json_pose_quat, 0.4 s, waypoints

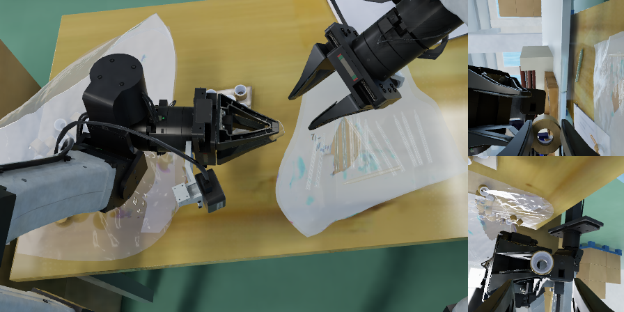R 272 -56 192, -30 69 -66, -85 -51 -15, 42. L 251 -4 166, 0 -100 -7, -1 7 -100, 20. Camera 0 1 700, 38 6 -92, 3 -100 -5
{"right": {"position": [0.272, -0.056, 0.192], "rotation": [0.261, -0.809, 0.420, 0.318], "gripper": 0.042}, "left": {"position": [0.251, -0.004, 0.166], "rotation": [0.002, 0.006, -0.732, 0.681], "gripper": 0.020}}

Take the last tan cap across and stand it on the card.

{"right": {"position": [0.268, -0.047, 0.197], "rotation": [0.253, -0.779, 0.451, 0.354]}, "left": {"position": [0.246, -0.001, 0.171], "rotation": [-0.018, -0.042, -0.724, 0.689], "gripper": 0.014}}
